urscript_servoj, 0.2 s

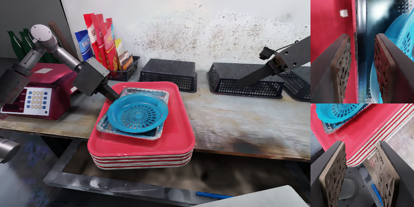R joints 129 -49 -51 -120 113 112 38, 366 -311 265, 27 67 -69, 62 -67 -41, 23. L joints 19 87 -81 -67 -84 100 -36, 586 82 114, -26 -67 -69, -26 -64 72, 18. Torso joints 0. Base. Head -11 37. Camera 80 -11 448, 78 -14 -61, -17 -99 0
servoj([2.2551, -0.8509, -0.8966, -2.0942, 1.9636, 1.9635, 0.6610]) # right
rq_move(181) # right
servoj([0.3390, 1.5225, -1.4153, -1.1689, -1.4712, 1.7500, -0.6357]) # left
rq_move(196) # left
set_torso([0.000])
set_base([0.000, 0.000, 0.0000])
set_head([-0.1894, 0.6437])

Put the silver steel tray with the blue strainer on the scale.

rq_move(183) # right
servoj([0.3419, 1.5252, -1.4134, -1.1725, -1.4692, 1.7471, -0.6362]) # left
rq_move(198) # left
set_base([0.000, 0.000, 0.0004])
set_head([-0.1893, 0.6421])
